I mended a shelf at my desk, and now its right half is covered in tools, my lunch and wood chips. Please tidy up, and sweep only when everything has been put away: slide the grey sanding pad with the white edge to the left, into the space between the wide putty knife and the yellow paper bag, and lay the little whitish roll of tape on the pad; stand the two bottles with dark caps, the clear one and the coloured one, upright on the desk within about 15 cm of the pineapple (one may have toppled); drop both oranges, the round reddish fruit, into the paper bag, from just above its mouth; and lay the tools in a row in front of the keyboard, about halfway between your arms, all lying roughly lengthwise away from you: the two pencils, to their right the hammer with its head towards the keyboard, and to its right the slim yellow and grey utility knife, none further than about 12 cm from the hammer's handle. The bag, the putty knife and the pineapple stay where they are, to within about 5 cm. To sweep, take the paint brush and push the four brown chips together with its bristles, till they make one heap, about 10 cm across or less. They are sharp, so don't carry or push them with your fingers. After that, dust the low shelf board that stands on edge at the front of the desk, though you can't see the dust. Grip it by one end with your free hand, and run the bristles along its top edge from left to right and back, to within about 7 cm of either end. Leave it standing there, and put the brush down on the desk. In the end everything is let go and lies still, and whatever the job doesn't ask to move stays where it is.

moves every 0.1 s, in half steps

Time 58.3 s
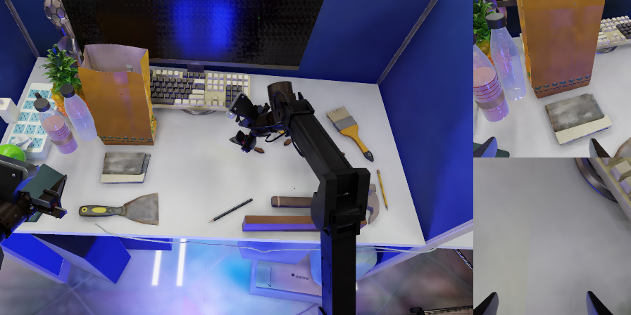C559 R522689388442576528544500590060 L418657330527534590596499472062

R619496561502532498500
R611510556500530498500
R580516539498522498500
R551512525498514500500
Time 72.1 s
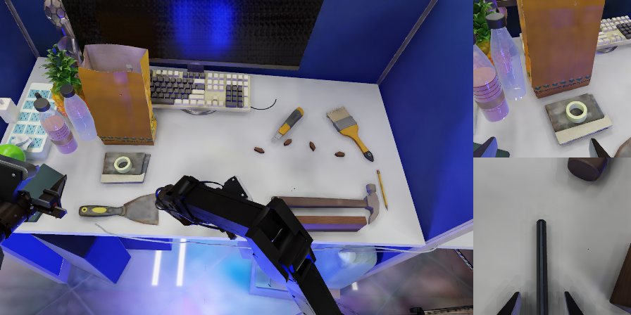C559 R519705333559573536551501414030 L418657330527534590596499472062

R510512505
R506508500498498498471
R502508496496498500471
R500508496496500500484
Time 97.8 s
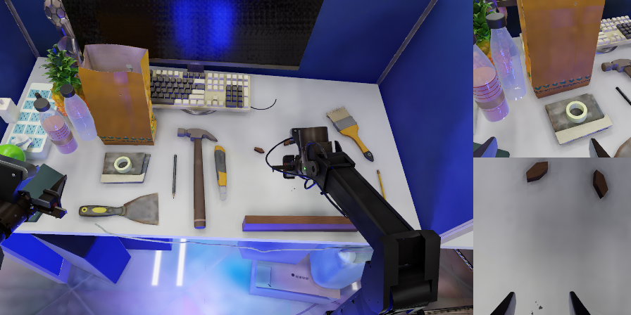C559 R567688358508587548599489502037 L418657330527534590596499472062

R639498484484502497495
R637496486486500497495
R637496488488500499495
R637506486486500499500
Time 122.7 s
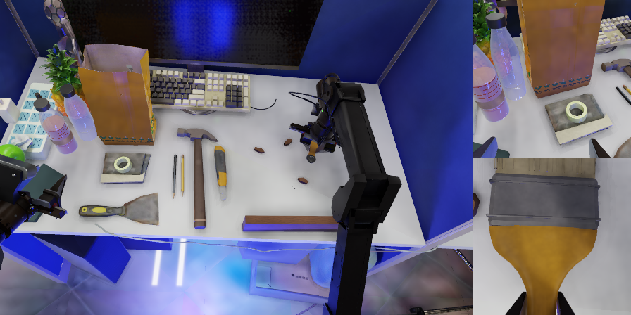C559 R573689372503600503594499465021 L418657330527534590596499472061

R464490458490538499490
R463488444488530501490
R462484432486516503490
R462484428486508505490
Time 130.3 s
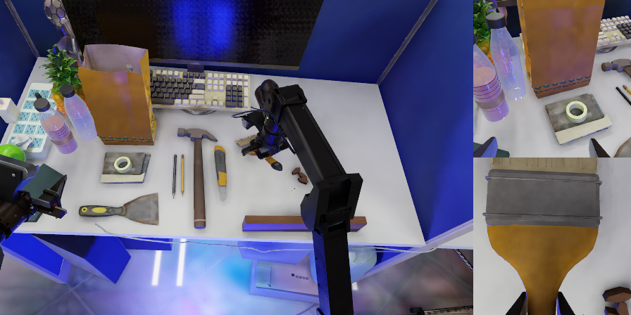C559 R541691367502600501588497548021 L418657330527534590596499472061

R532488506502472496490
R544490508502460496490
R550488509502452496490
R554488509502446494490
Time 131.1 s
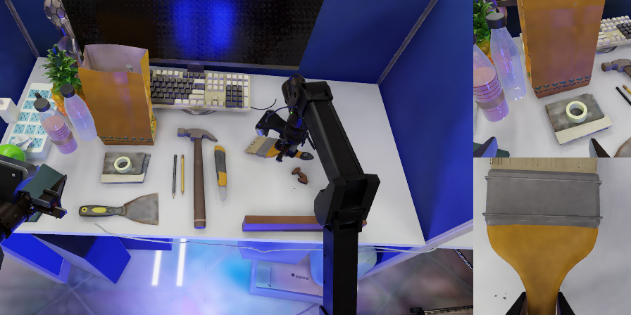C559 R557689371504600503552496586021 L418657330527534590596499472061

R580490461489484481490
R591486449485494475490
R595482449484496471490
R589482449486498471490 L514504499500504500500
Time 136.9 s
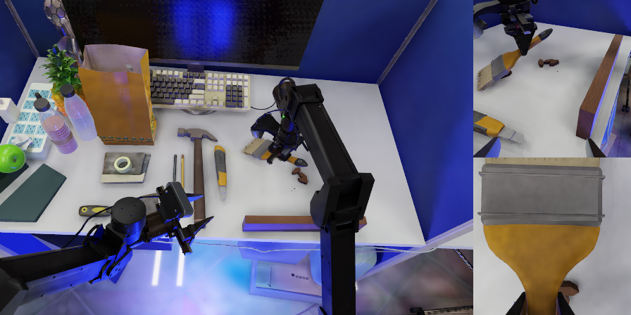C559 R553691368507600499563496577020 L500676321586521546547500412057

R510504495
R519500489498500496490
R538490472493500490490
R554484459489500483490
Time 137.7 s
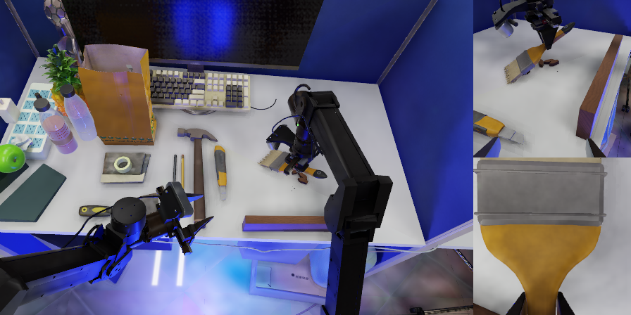C559 R566690357516598490564497577020 L500676321586521546547500412057

R569482448487498481490
R569482450485498479490
R552484461487498483490
R540484468489498485490
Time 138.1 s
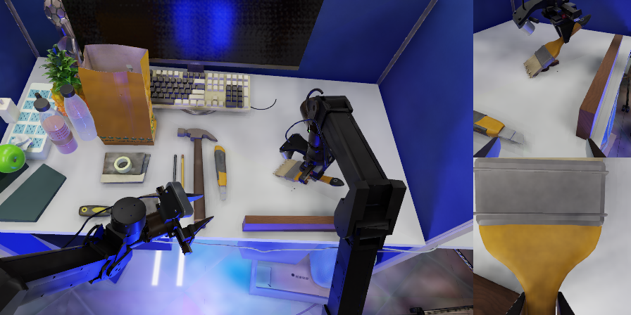C559 R575688351523596485564497577020 L500676321586521546547500412057

R523472481493498490490
R513456489494498492490
R490430469502478500490
R471418444506458506490
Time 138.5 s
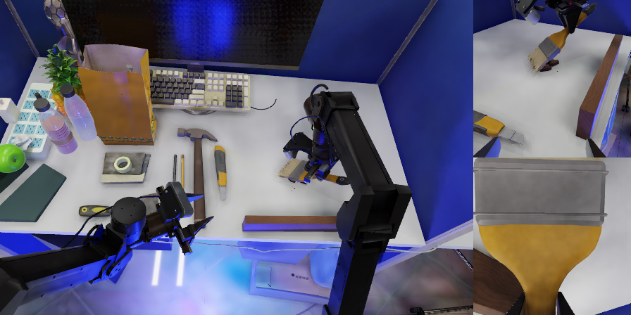C559 R576680347525596486559497581020 L500676321586521546547500412057

R453410411505436514490
R440416396503422518490
R442434395501420516490
R445446403503422514490
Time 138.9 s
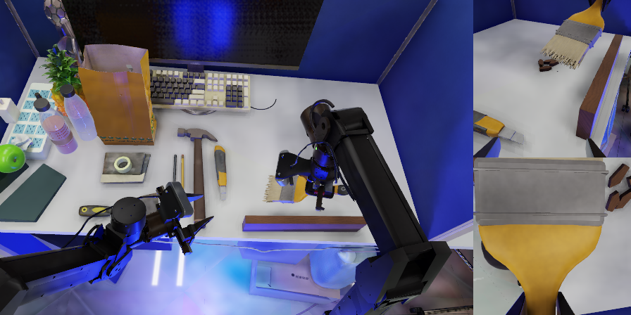C559 R564665329518598500517497599020 L500676321586521546547500412057

R464472432503442510490
R480492457502460506490
R495504484502480500490
R500502496502492500490
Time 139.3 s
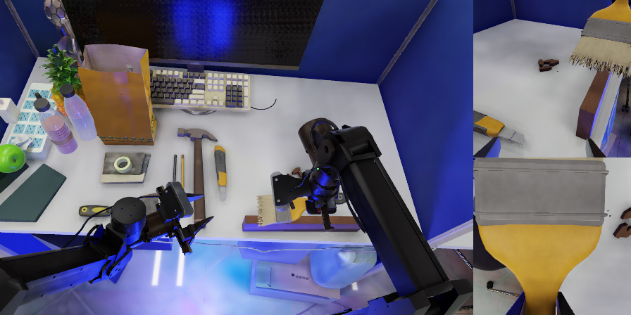C559 R560663322513599505495496600020 L500676321586521546547500412057

hold
R502498496
R502498496
R502498496
R502498496
R502498496
R504498496
R504498496
R502498496
R502498496
R502498496
R502498496
R502498496
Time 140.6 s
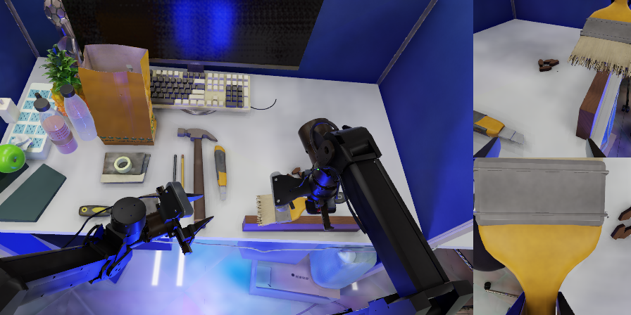C559 R560663322512599505494495600020 L500676321586521546547500412057

R502498496
hold
hold
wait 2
L512506501500506502500
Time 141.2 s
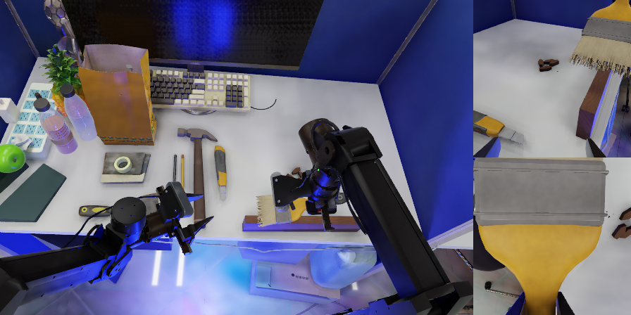C559 R560663321512599505494496600020 L500675321587521545547500412057

L524510499500514506500
L552536493497532514495
L575558486495546520495
R496512500500500494490 L587580481493558524495
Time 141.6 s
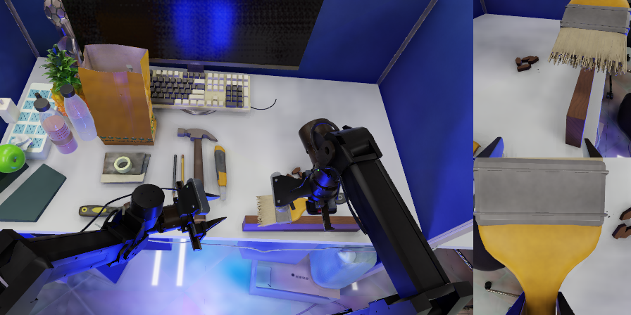C559 R560663321513599505494496600020 L511681322592528528529502404052

R488522501501500486490 L591590479493562524500
R482540505501502480490 L585578481493544518500
R482556507503504478490 L575562480495526512500
R492542508503504486490 L557536487498512504500
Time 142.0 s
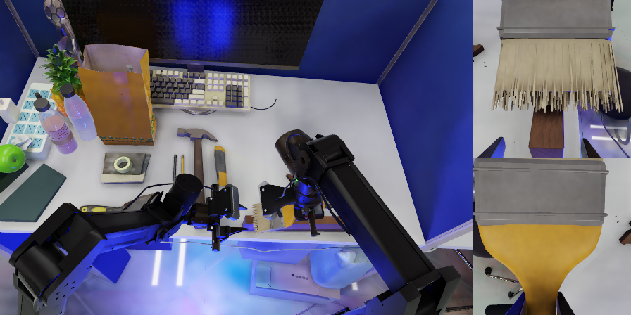C559 R557670321524597505492497600020 L526693320593536504505500400051

R498516508502504494490 L540524494498506502500
R502500508 L518514501498502502460
R502500504 L506508500498500500460
R502500504 L498506498498500500463
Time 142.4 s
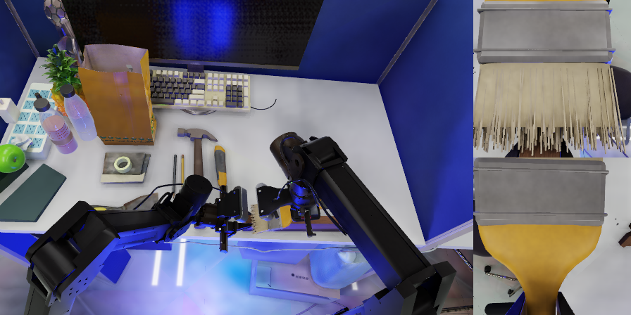C559 R557671321525597505493496600020 L530694320593536503503500400022

R502500504 L498506498498500502479
R502500504 L498506498498500502479
R502500504 L498506498498500502479
R504510504 L498508498
R506520504 L498508498
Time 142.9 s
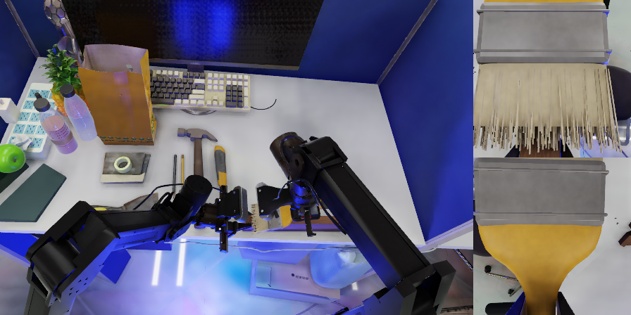C559 R557672321525597505493496600020 L530694320593536503503500400022

R506518502 L498506498
R502508502 L498506498
R512504503 L498508498
R522504503 L498508498
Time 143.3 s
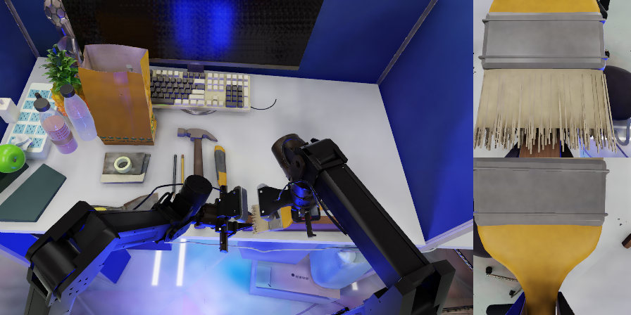C559 R558674321525597505494496600020 L530694320593536503503500400022

R546506503 L498506498
R562504504 L498506498
R578504502 L498506498
R584504505 L498508498
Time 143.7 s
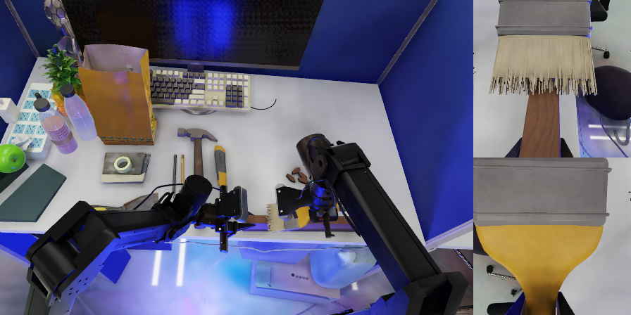C559 R570674322525597505496496600020 L530694320593536503503500400022

R588504503502496496490 L498508498
R588504505502494496490 L498506498
R588502505502494496490 L498506498
R588504505 L498506498
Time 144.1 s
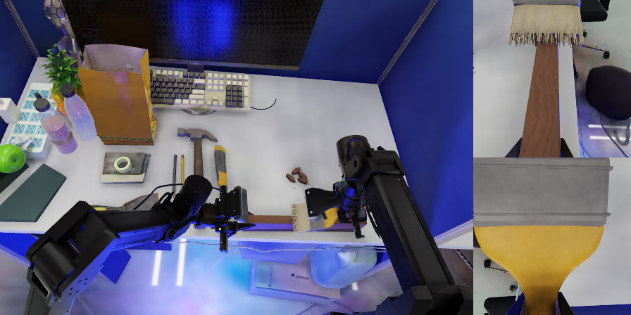C559 R587675322526597505496495600020 L530694320593536503503500400022

R588504505 L498506498
R586504505 L498508498
R584504505 L498506498
R586504507 L498506498
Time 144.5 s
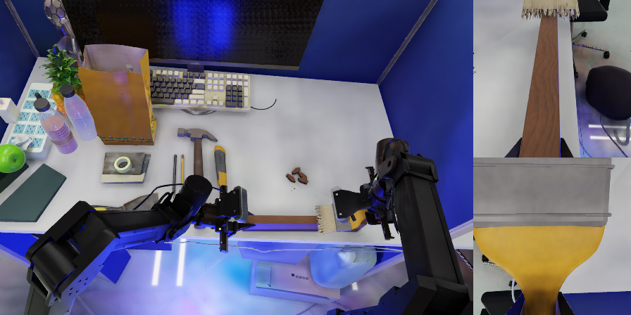C559 R601676322526596505496496600020 L530694320593536503503500400022

R588504509 L498506498
R586504509 L498506498
R578502508 L498506498
R570502508 L498506498
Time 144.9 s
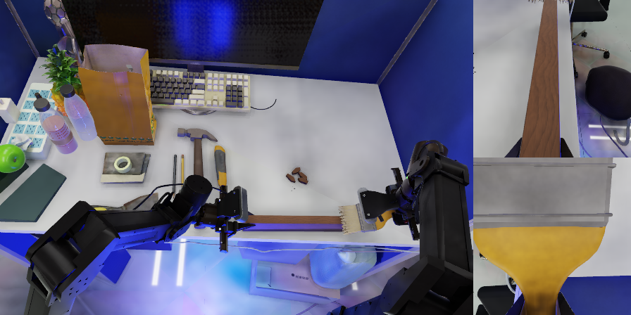C559 R619676323525597505496496600020 L530694320593536503503500400022

R550502509 L498506498
R536502508 L498506498
R508500506 L498506498
R488500503 L498504498
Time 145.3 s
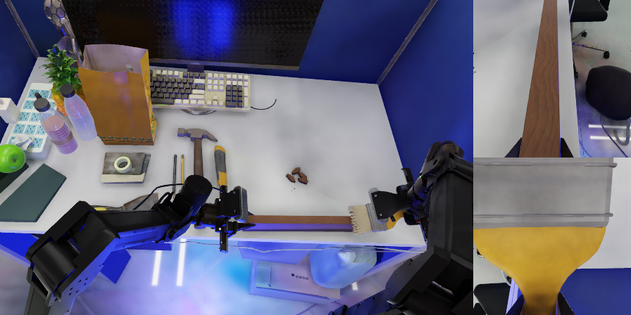C559 R624677323525597506495496600020 L530694320593536503503500400022

R462502502 L498504498
R444504501 L498504498
R428504500 L498504498
R420504497 L498504498
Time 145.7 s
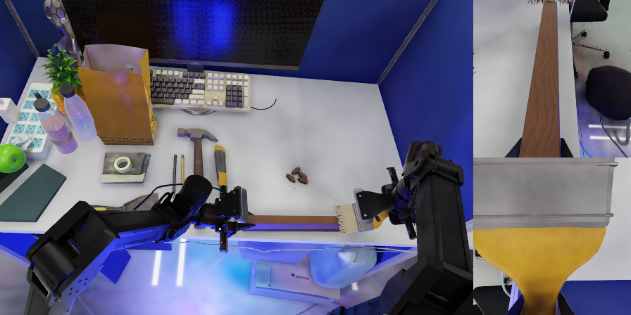C559 R614677324526596506493495600020 L530694320593536503503500400022

R414504495 L498504498
R416504495 L498504498
R418504495 L498504498
R416504495 L498504498
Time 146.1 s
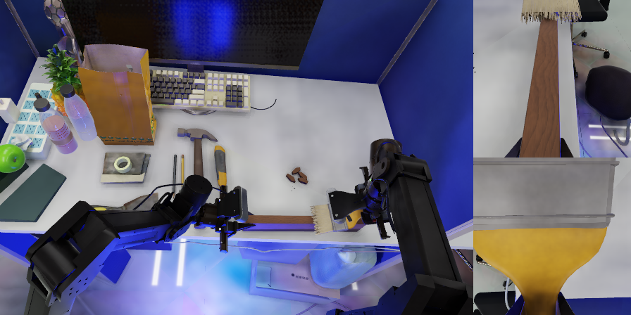C559 R597678323526596507492495600020 L530694320593536503503500400022

R416504493 L500504498
R416504493 L500504498
R418504493 L498504498
R418504493498504502490 L500504498
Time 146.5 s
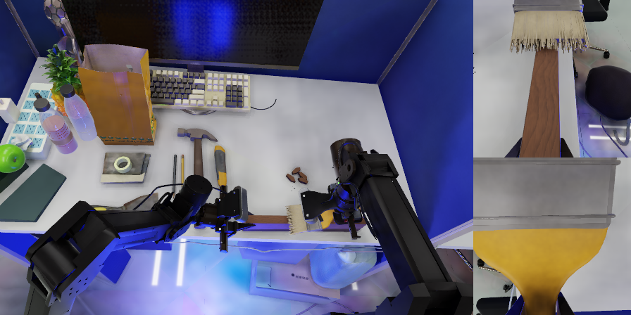C559 R581678323526596507492495600020 L530694320593536503503500400022

R418504493 L500504500
R418504495
R426504496 L500504498
R436504496 L500504498
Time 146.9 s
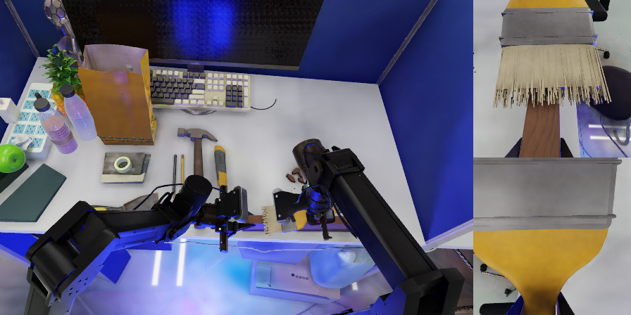C559 R566679322525597506492496600020 L530694320593536503503500400022

R454502497 L498504500
R466502498 L498504500
R482500499
R494500500 L500504498
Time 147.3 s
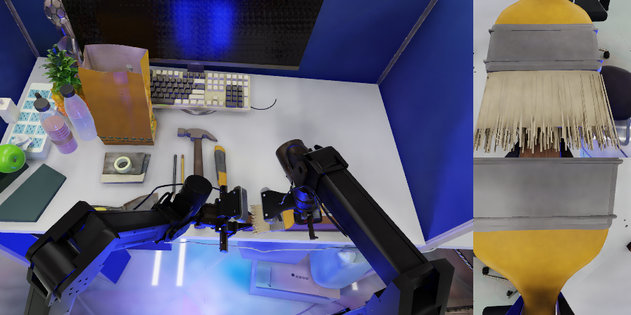C559 R560679322525597506493495600020 L530694320593536503503500400022

hold
hold
L500504498
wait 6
R502486500500502500490
R504470502502504502490
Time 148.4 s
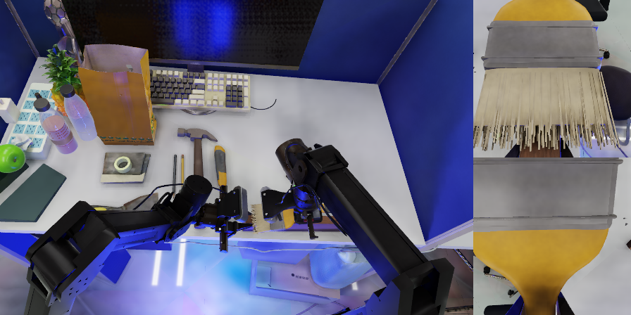C559 R560678322526596506494496600020 L530694320593536503503500400022

R535472520506526508490 L500502500500500500519
R564482538509546517490 L500502500500500500519
R589512555513562523490 L496500500500500500526
R588538565514568529490 L501474510508500492512
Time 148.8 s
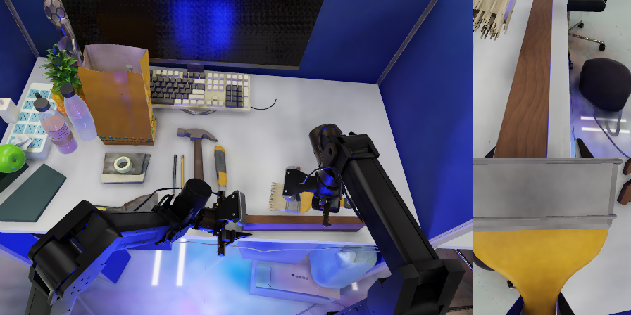C559 R574676329519598504525491596020 L528699318591541501503495400046

R592556573518568531490 L491458514511500491506
R594558577520568531490 L479452513511500489500
R592562579522564531490 L449430509513502489500
R590566577522562531490 L426416504513504489500
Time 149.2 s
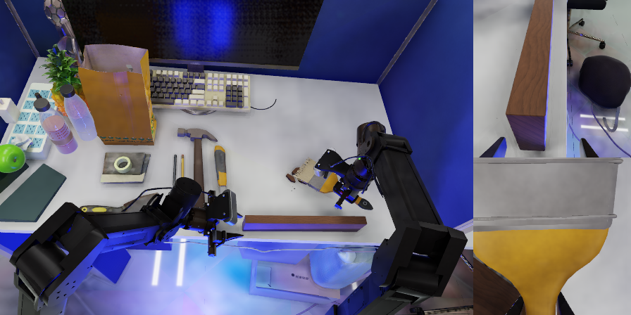C559 R593689341505600508566491575020 L520696317591542502505494400049

R574570568522552529490 L420396497513504489500
R561572562521542525490 L426390492513504489500
R532558542515524517490 L452408491511506491500
R509546527511510511490 L472430494511506491500
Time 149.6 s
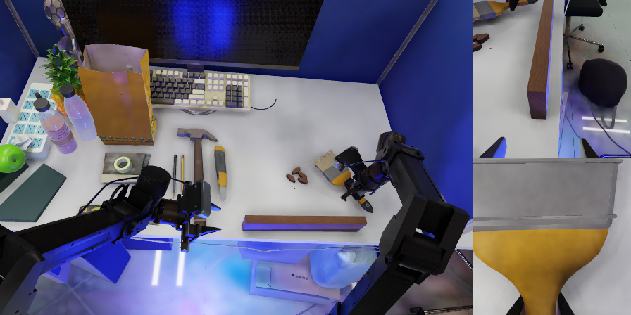C559 R605702349497599515583494556020 L507682316591541503505495400049

R497524514508502506490 L490458499508504492500
R493516510506500504490 L500464506511504491500
R492506508504500504517 L506468508511504491500
R492502506504500504517 L508468508511504489500
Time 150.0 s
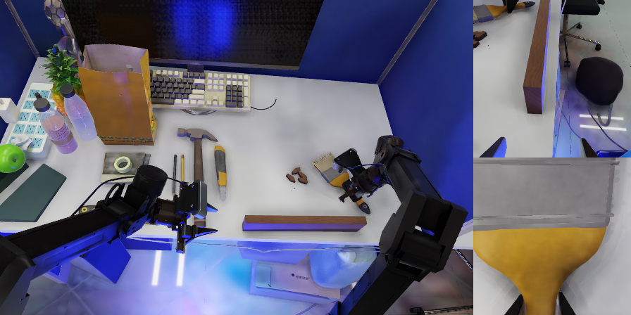C559 R605705350496599516583494555022 L505682315591542502504494400049

R494498506504498504515 L508466508513502489500
R494494506 L507466510513502489500
R494494506 L507466512513502489500
R494496504 L507464512513502489500
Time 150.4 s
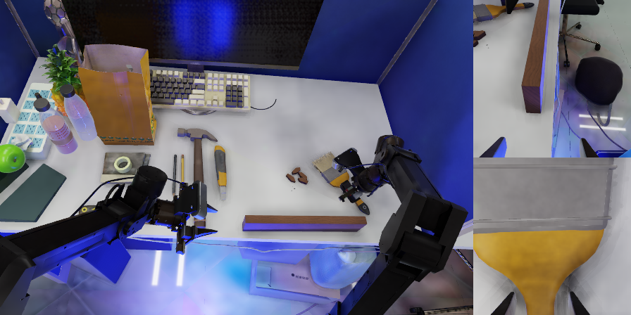C559 R605705350496598517584494555036 L505682315591542501504494400049

R494496504 L507464512513502489500
R492498504 L507464512513502489500
R492496504 L507464512513502489500
R494496504 L507464510513502489500
R494498504 L508470508511502491500
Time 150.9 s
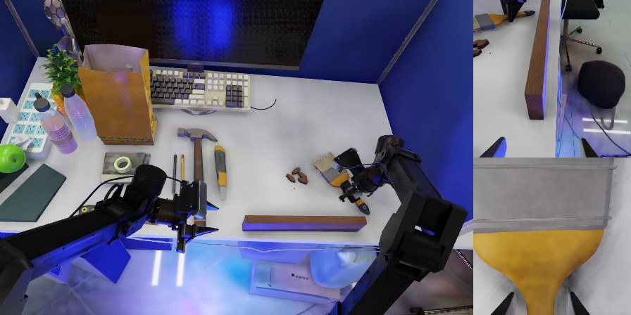C559 R605705350496599517584494555036 L506680315592539502504497400049

R492498504 L506482506506502494500
R492498504 L504486504
R494498504 L504488504
R494496504 L504488504
R494496504 L502488504
R492498504 L502488504
R492496504 L504490504
R492498504 L504490504
R494498504 L502488504
R494496504 L502490504
R494496504 L504490504
R492498504 L504490504
R492498504 L504490504
R494496504 L502490504
R494496504 L502490504
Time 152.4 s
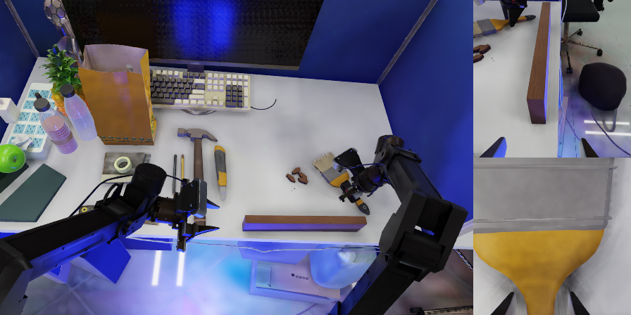C559 R605705350496599517584494555036 L506679316593538502503498400049

R494498504 L502492502
R492498504 L502492502
R492496506 L502492502
R494482504 L502492502
R494468504 L502492502
R490432493506498502500 L502492502
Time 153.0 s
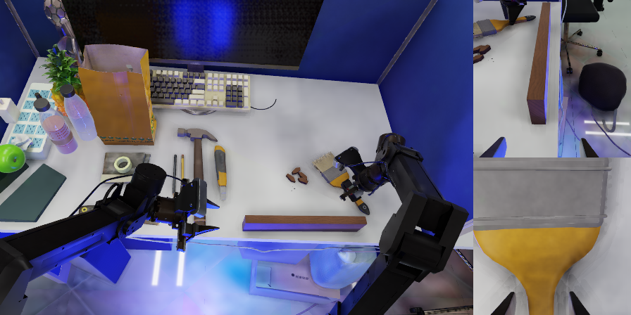C559 R605702350496599516584495555036 L506678316593538502503498400049

R487402485510498501500 L502494502
R482388471514498499500 L502494502
R478394461516498499500 L500496502
R480424465512498501500
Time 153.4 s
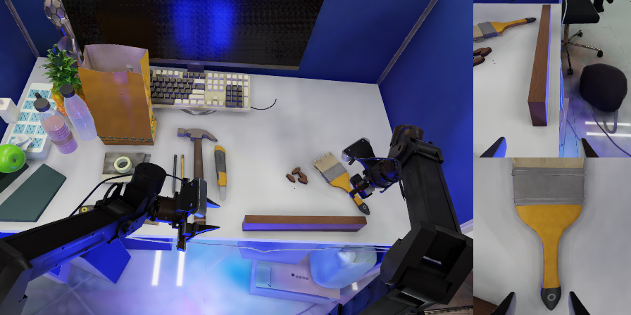C559 R603682345498597524583488554036 L506678316593537502503499400049

R485452475508498502500
R491482487
R494492496
R494498500
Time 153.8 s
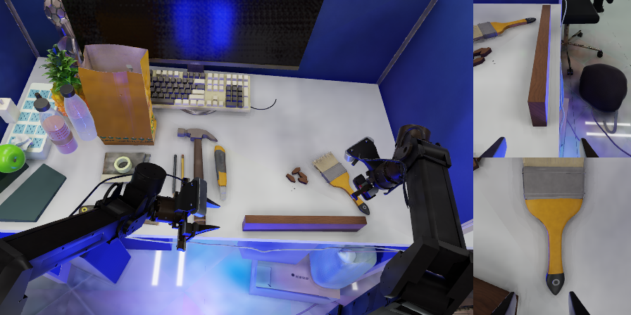C559 R602679342499597525583487554036 L506678316593537502503499400049

R494498502
R494498502
R494496502
R494496502
R494498502
R496498502
R496496502
R496496502
R494496504
R494496504
R494496502
R494496502
R494496504
R494496504
R494496502
R494496502
R494496504
R494496504
R494496502
R494496502
R494496504
R494496504
R494496504
R494496502
R494496502
R496498502
R496498502
R496498502
R496498502
R498498502
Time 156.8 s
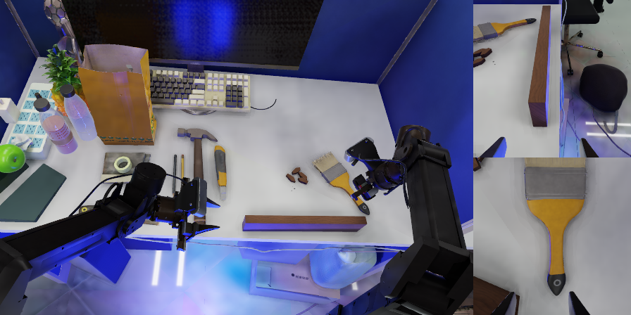C559 R602679342498597526583488554036 L506678316593537502503499400049

R498498502
R498496502
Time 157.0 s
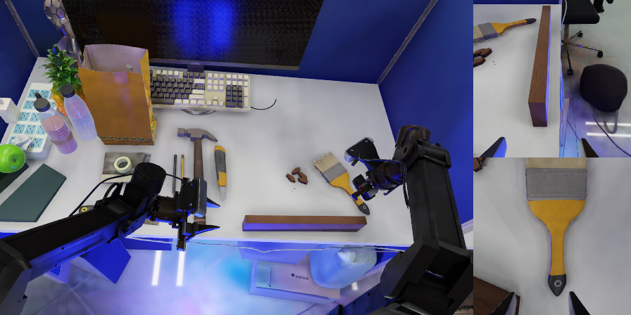C559 R601679342497597526583488554036 L506678316593537502503499400049

done
